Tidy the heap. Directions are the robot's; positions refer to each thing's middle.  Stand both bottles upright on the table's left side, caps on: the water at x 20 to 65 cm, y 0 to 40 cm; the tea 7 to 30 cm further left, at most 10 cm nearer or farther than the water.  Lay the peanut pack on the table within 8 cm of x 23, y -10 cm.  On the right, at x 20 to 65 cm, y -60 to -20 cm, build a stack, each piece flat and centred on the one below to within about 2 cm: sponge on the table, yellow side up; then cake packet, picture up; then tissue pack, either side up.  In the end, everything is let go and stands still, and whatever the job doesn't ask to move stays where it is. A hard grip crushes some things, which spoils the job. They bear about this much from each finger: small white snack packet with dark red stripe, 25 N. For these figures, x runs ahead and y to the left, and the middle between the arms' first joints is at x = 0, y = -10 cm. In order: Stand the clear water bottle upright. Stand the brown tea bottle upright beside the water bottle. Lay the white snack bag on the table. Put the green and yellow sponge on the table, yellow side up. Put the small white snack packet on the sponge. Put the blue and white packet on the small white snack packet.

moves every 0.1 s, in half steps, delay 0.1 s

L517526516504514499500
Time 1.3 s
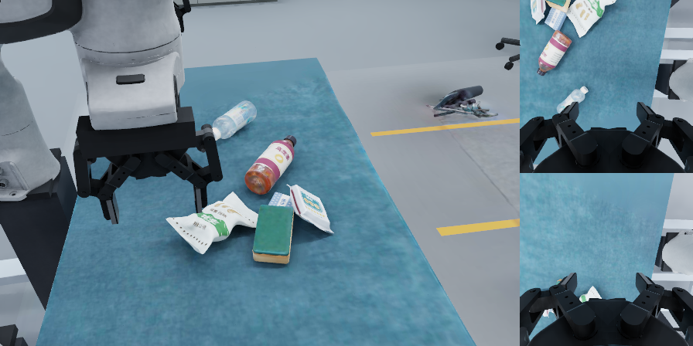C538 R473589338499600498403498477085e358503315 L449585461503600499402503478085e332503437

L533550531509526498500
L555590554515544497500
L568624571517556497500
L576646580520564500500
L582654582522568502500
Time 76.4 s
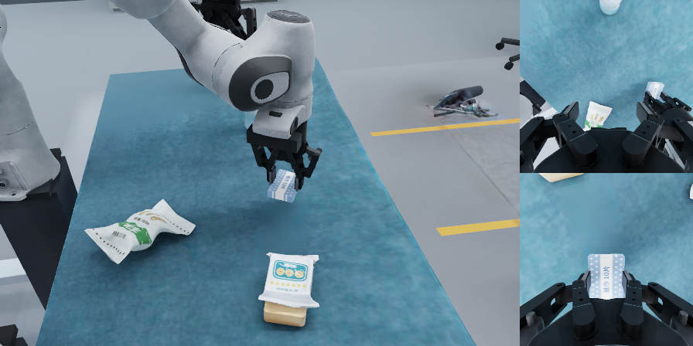C538 R514642419502600501407502536044e435515359 L480596458494597476594498467085e374495445

R487490485
R487496485
R489496485
R489496485
R491496486
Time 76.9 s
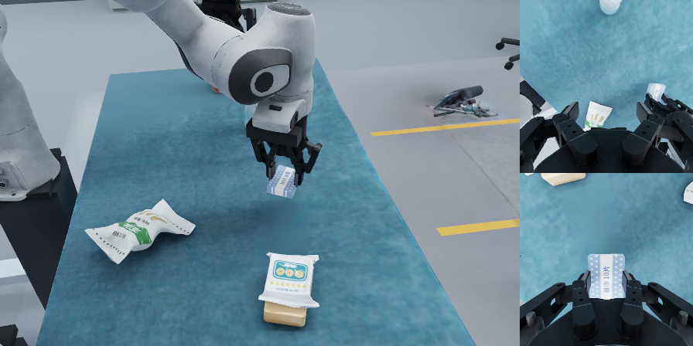C538 R513641418502600500407501536044e434514358 L480596458494597476594498467085e374495445

R492494488
R496494491
R497494495
R498494498
hold
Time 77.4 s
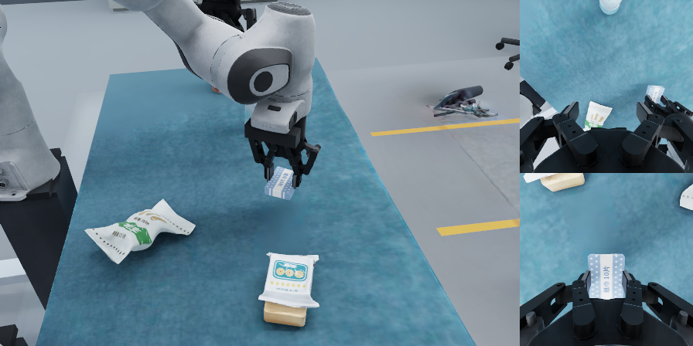C538 R513640417501600500407501536044e434513357 L480596458494597476594498467085e374495445

hold
hold
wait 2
R501482474500498500490
R502460447500494500490
R502432407500492500490
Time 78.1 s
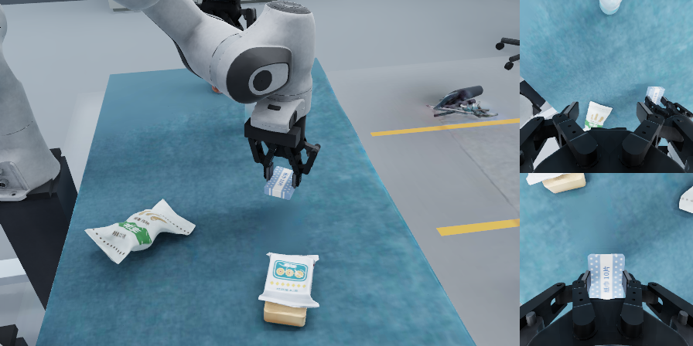C538 R513639415501600500406501535044e433512355 L480596458494597476594498467085e374495445

R502408376500490500490
R500414349500486500490
R494428334500484500490
R491472329500484500490
R489510331500482500490
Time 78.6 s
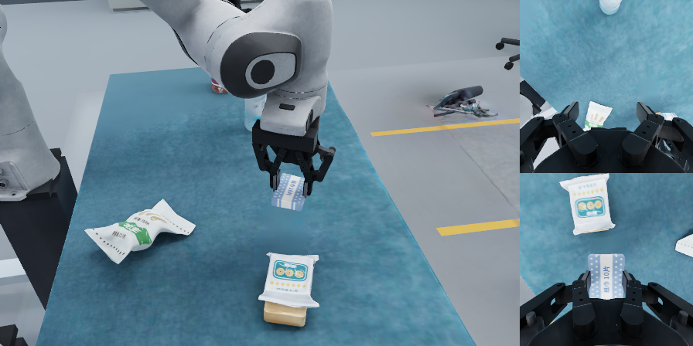C538 R515626391500600499404500528044e426504344 L480596458494597476594498467085e374495445

R490546347498484498490
R494568364499484496490
R499574412501488496490
R502574451501492496490
R509564487501496494490
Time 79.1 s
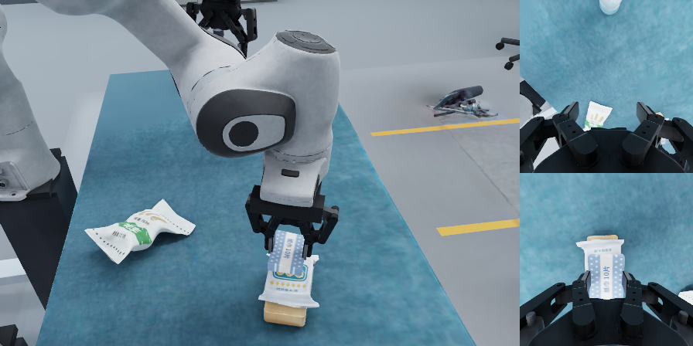C538 R513634363498600498402499519044e424501335 L480596458494597476594498467085e374495445

R513558505501498494490
R514542511
R516528513
R516516513
R516512513
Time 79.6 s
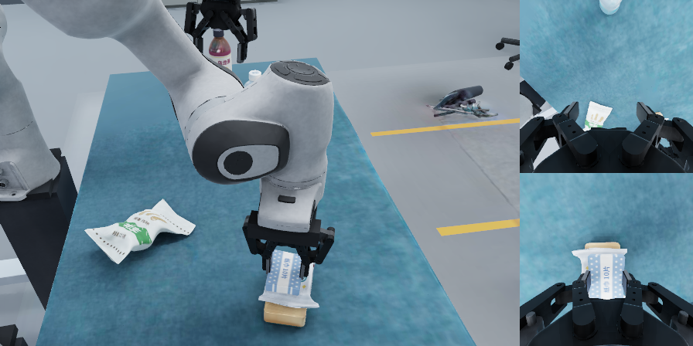C538 R512641361499600497402500517044e427503337 L480596458494597476594498467085e374495445

R516510513
R514510513
R512510511
R509510508
R507506504
